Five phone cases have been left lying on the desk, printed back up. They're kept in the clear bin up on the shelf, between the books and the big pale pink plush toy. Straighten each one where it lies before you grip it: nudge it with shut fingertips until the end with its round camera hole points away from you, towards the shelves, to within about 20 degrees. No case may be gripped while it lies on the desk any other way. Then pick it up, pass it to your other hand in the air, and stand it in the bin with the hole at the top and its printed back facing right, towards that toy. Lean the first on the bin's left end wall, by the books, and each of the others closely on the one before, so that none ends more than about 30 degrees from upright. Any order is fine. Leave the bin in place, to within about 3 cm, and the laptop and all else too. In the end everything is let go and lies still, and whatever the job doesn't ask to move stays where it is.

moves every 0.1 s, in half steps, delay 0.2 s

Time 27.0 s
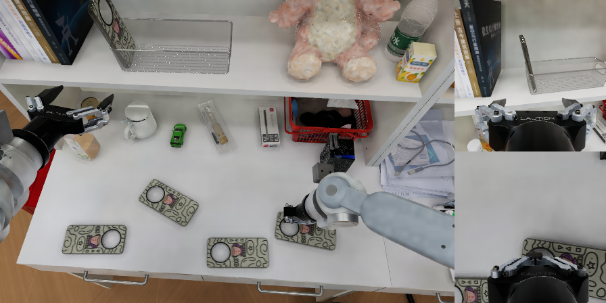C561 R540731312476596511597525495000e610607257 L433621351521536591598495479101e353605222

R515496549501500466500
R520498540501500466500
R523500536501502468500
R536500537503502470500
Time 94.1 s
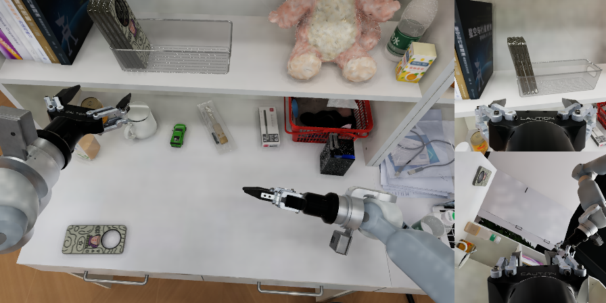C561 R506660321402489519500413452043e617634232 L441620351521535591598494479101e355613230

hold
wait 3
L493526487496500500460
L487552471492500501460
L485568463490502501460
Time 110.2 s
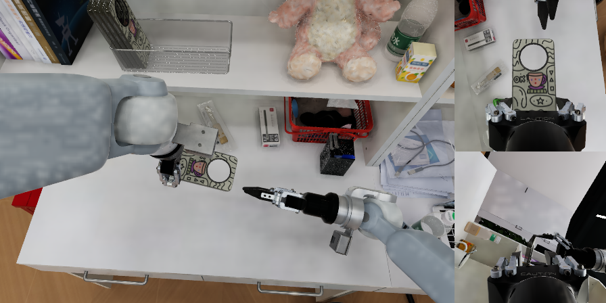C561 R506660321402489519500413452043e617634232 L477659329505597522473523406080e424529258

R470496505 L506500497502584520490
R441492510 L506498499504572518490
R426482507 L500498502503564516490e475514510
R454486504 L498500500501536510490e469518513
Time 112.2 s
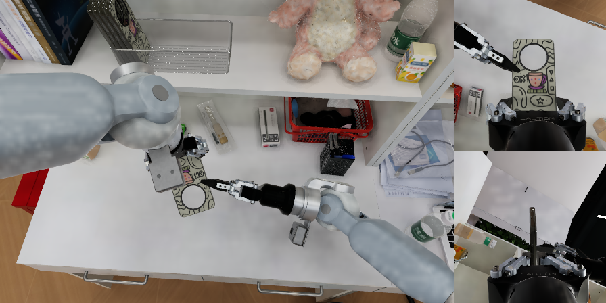C561 R483657325402489518500413451011e610640241 L475660327502597523406510466080e414535263

R500500502500500500491
R500500502500500500491
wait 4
L502500498500502500523
L502500498500502500523
L498502500500500500518
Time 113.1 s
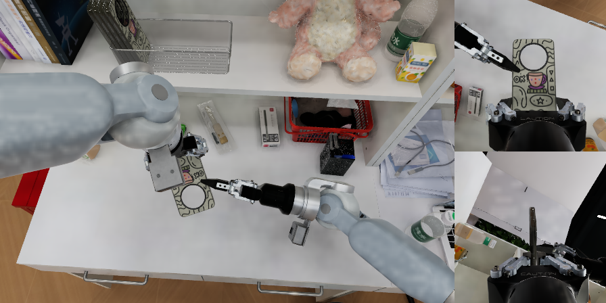C561 R483657325402489519500413451011e610640241 L475659327502597523406510466081e413535263

R498498496 L496502502500498500506
R498498496 L496502502
R498498496 L496502502
R498498496 L496500502
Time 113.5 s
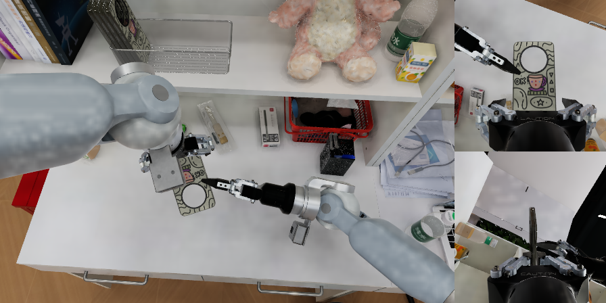C561 R483658326402490519500413451011e610640241 L476659327502597523406510467101e413535262

L495472494
L497442486
L501426484
L503450488
R505492506493504495491 L473488492502492498500e462506483
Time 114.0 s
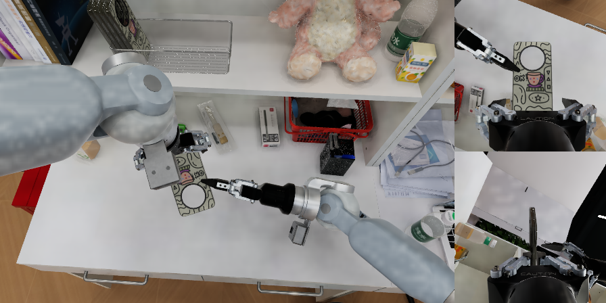C561 R483657325402489519500413451011e610640241 L474652325502597523407510465101e411533259

R511486511485510489491 L443514491500482496500e443520487
R517478514485512485491 L431522488497478492500
R511482507491506491491 L457514490498488496500
R509480505491506493491 L459512492498486496500
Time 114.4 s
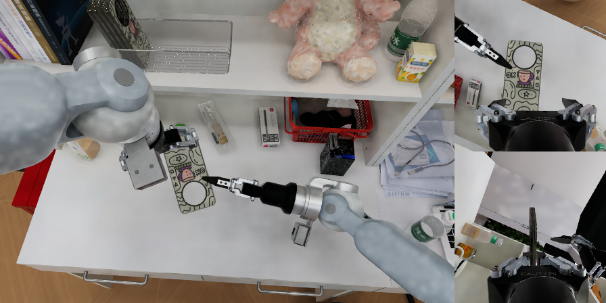C561 R484657327403496524493409458011e612637239 L467650324502597524410512458101e403534254

R511486511487510489491 L443516493499480494500
R515478513487510487491 L429522493497476494500
R509482507491506493491 L457514492498486496500
R511482507491508493491 L457512494500486496500e459524486
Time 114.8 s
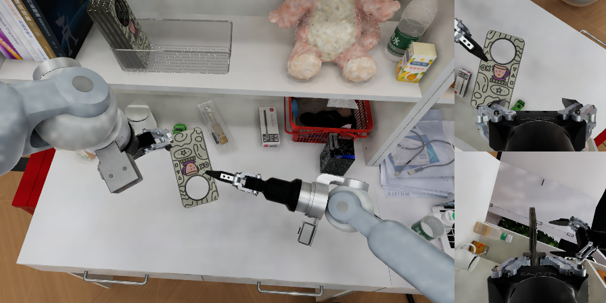C561 R486655330405506530484407467011e616633236 L457653323503597523417515447101e395536251

R513486513485512489491 L443516493499482494500e446532477
R515476515487512489491 L431522490497478492500
R509482507493506493491 L457512494498486496500
R511484507491508493491 L457512494498486496500
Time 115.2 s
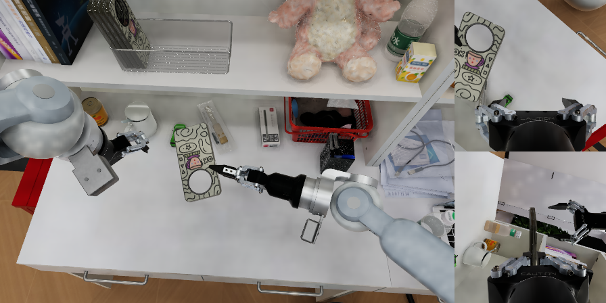C561 R488653332408515535476405478011e618629235 L446656323504597523425518437101e386541246

R515484513487514491491 L443516495500480496500
R515474515487514489491 L429522493497476494500
R509482507493508493491 L459512492498486496500e466528479
R509480509493508495491 L457512496500486496500e464534477
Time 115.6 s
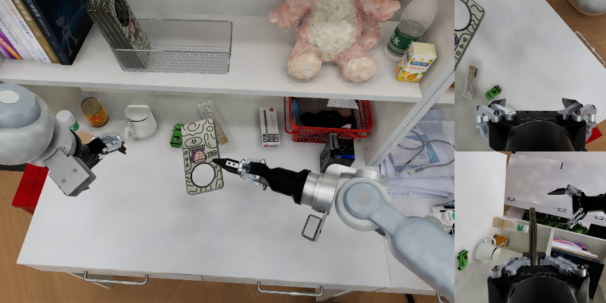C561 R491651335412524541469406489011e620625234 L435659322504597522434520427101e378546242

R515486513487514491491 L445514497499482494500
R515476515487516489491 L431520492497476492500
R509482507493508493491 L456510498500484496500
R511478511491512491491 L484502499
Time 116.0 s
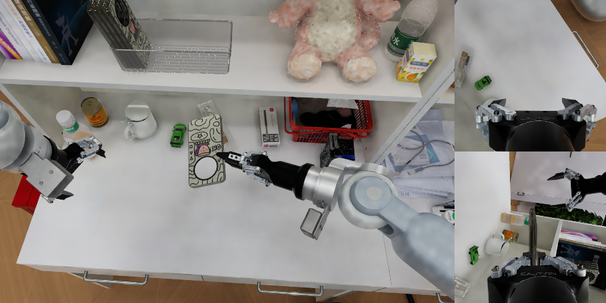C561 R493649337417533545463407500011e621622234 L425663321506597522445521419101e371552236

R522478518481522488491
R520462518483524486491
R518464520483524486491
R505472510459534518491
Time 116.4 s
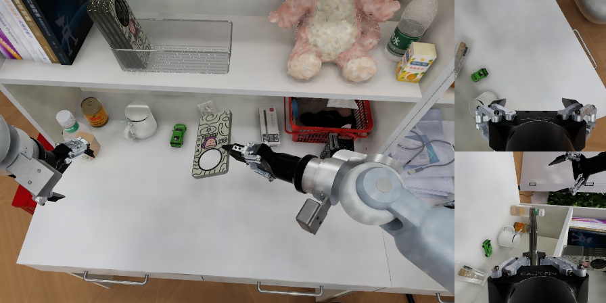C561 R498646340427545551457411515011e621619235 L421663321506597522449522417101e369554234

R498484502438546548491
R502502500429550555491
R500500500429550555491e488550497
R500496500431550557491e484558496
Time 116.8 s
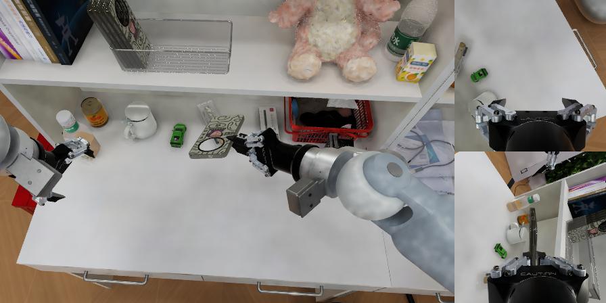C561 R501645341432551553483419556011e620619238 L421663321505597522449522417101e369554234

R498494500431550559491
R502498502431550557491
R500496502431550557491
R502498502429550555491e516454504
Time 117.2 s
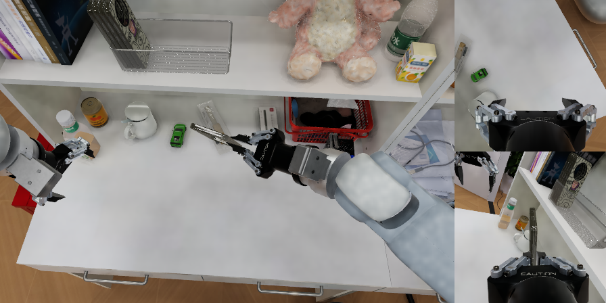C561 R501649338431550552538465585011e617628238 L421663321505597522449522417101e369554234

R510504503421556558491e510474503
R497480510445548539491e494486523
R481456516472540521491
R461432514495526507491
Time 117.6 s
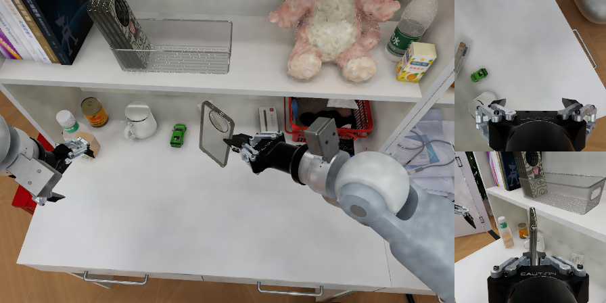C561 R499649336430548553567519572011e617627239 L421663321505597522449522417101e369554234

R457426512500518502491e470464567
R463426517502518502491e472446567
R465432517504520500491
R476460506502510500491
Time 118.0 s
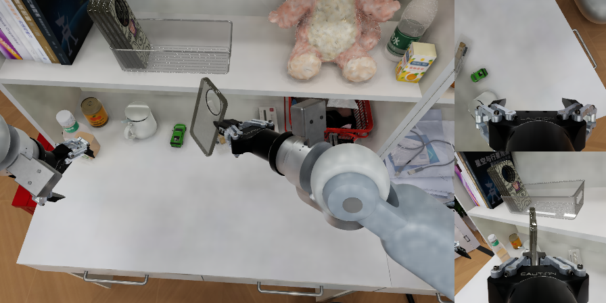C561 R493638338440549563579529554011e611624250 L421663321505597522449522417101e369554234

R474458504500510500491e476456540
R475446516500518500491e463444556
R464430519504518500491
R479460512502512500491
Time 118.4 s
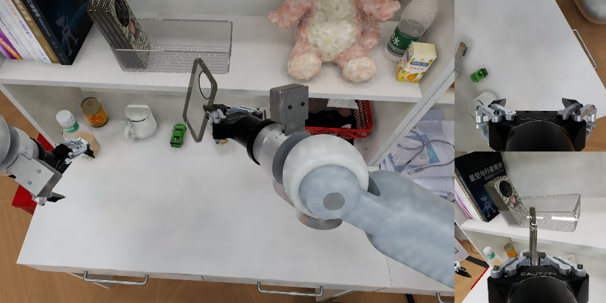C561 R488628341448549570585528544011e605616261 L421663321505597522449522417101e369554234

R479460512500512500491
R478448518498518500491
R462430520502520502491e437426552
R479456514502512502491e468434525
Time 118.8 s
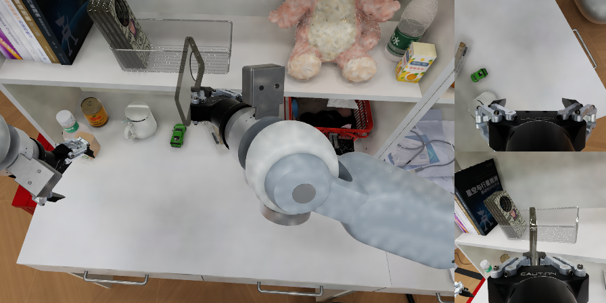C561 R483619343456549575590527534011e596608270 L421663321505597522449522417101e369554234

R482460518502512498491
R479452532500520500491
R463440532500520502491
R470458547500520500491e440418520
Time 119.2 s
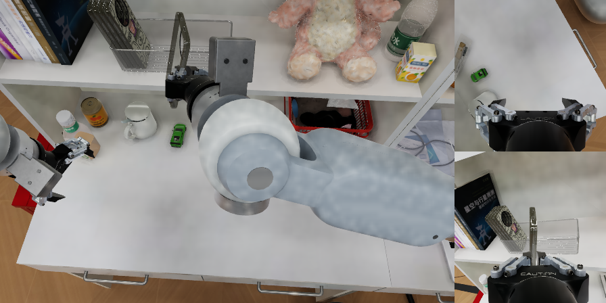C561 R478609347465549580593527524011e586597277 L421663321505597522449522417101e369554234

R474470563500518500491e447416511
R480476570500518500491
R483488572500516500491
R485496574500514500491e452462506
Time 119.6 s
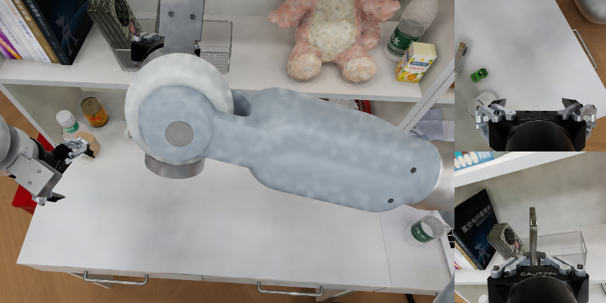C561 R471601356475549584595527512011e572583282 L421663321505597522449522417101e369554234

R487502578500512500491e456458502
R498496548502508500491
R500500548500508500491
R496498565500506502491e468476501
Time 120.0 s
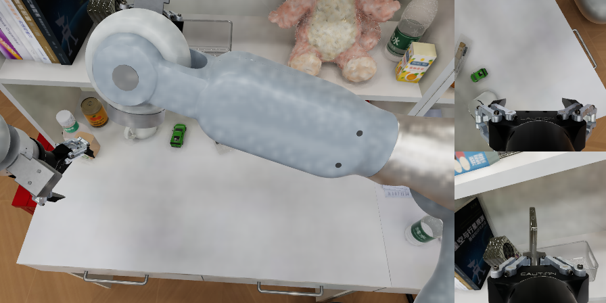C561 R467600369482549586596527504011e563577284 L421663321505597522449522417101e369554234

R497498556e474472496
R506510544
R499530536
R492556523
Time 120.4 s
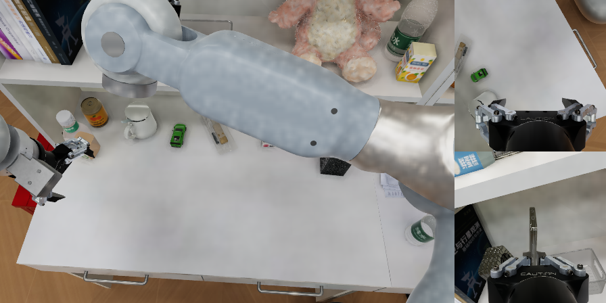C561 R466601379484549586596528502011e558575284 L421663321505597522449522417101e369554234

R491566509
R484572501
R482572500
R488548499
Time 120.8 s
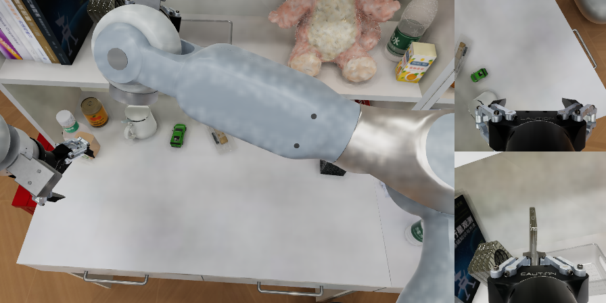C561 R464611383485548586596528501011e556579285 L421663321505597522449522417101e369554234

R490538499
R490536501
R486532499
R484514499
